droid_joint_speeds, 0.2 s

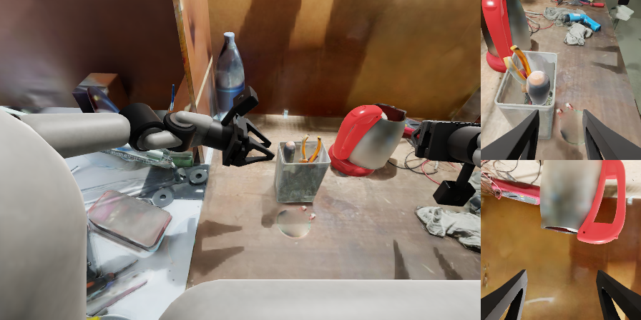R joints -90 97 -105 -128 -90 1 -30, 431 -326 258, 82 -17 -54, 17 98 -6, 62. L joints -57 62 -72 -113 53 -2 -39, 433 3 218, 4 -92 -40, -100 -7 7, 38. Torso joints 650. Base. Camera 66 61 567, 70 0 -72, 0 -100 0

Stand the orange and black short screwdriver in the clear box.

[0.00, 0.00, 0.00, 0.00, 0.00, 0.00, 0.00, 0.30, -0.21, 0.26, -0.11, -0.17, 0.00, 0.28, 0.06, 0.56, 0.000, 0.000, 0.000, 0.00]
